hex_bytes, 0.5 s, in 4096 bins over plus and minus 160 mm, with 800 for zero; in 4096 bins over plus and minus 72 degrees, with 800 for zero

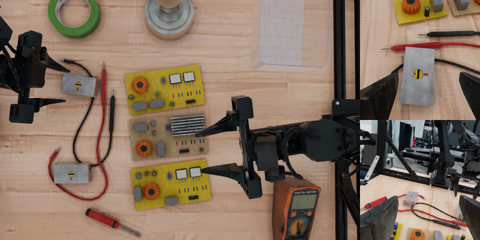R 63 512 -44, -99 4 -15, -16 -16 97, 62. L -238 630 95, 65 76 -7, -10 -1 -99, 62. Camera 704, 4 100 3, 100 -4 0

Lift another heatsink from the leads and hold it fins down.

8B97F280D80784E7DF3686FB7A96FA7EB7E981E379
